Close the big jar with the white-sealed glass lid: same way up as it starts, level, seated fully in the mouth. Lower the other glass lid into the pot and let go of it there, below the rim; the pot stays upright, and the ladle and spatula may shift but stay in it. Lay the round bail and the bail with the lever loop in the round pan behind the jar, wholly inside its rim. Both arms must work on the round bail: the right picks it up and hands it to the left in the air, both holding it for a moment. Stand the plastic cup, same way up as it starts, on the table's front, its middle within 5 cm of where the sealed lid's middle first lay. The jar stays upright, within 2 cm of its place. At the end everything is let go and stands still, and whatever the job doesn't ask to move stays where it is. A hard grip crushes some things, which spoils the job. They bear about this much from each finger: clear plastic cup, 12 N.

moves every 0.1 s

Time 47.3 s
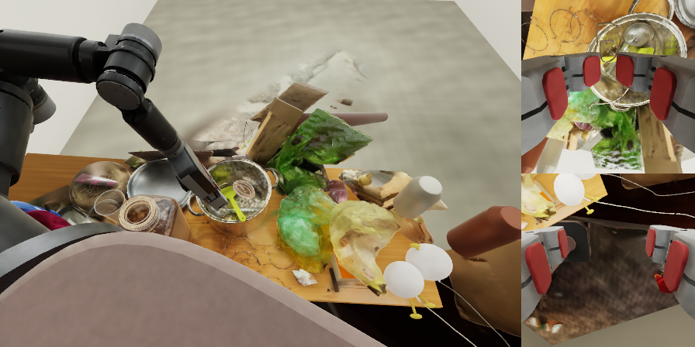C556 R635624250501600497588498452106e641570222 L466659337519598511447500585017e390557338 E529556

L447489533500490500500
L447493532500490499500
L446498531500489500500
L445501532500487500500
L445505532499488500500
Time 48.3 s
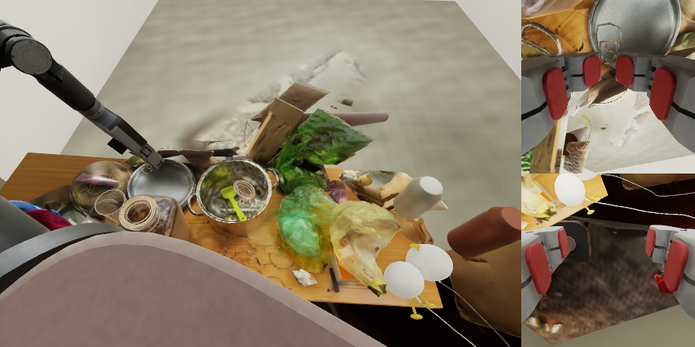C556 R635624250501600497588498452106e641570222 L412665370513598518418500558017e356558311 E529556

L465538516499494501500
L471545512
L477554506
L482560503
L486559500
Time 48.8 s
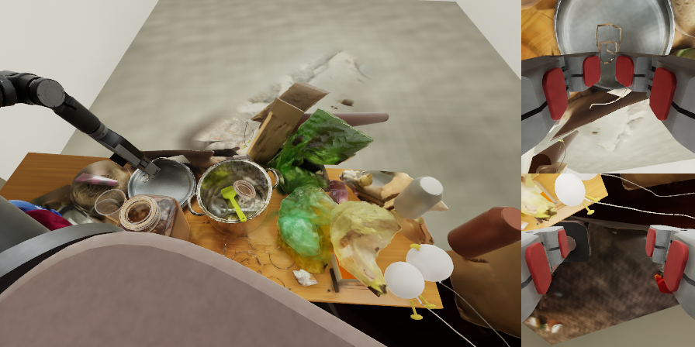C556 R635624250501600497588498452106e641570222 L400691376512598518416500555017e358561313 E529556

L487555500
L491542498
L494530497
L499523498
L499522498
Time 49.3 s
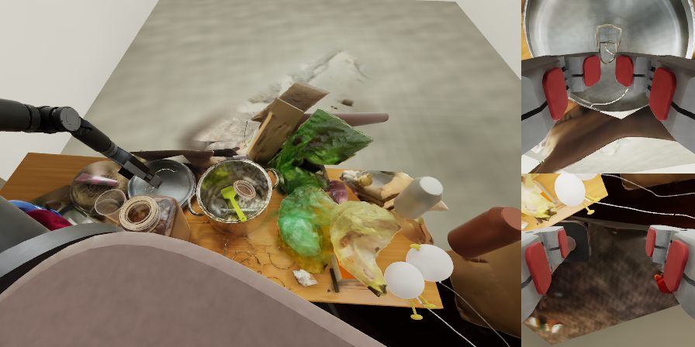C556 R635624250501600497588498452106e641570222 L397709376512598518416500555017e363566319 E529556

L499521498
L500520498
L500511499
L500503499
hold
